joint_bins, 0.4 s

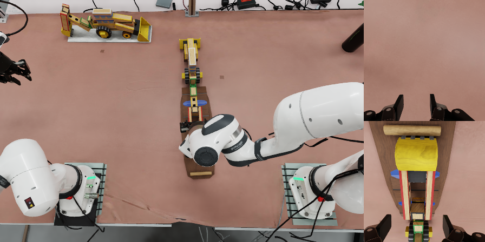R joints 42 16 32 -129 -68 135 -58, 254 -9 134, 57 5 -82, -7 100 2, 80. L joints -59 -67 66 -136 57 91 -45, 391 705 271, 0 0 -100, 42 -91 1, 44. Camera -49 27 1057, 31 3 -95, 0 -100 -3

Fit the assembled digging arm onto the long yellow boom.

128 127 128 127 127 129 129 228 128 128 128 128 128 128 128 128
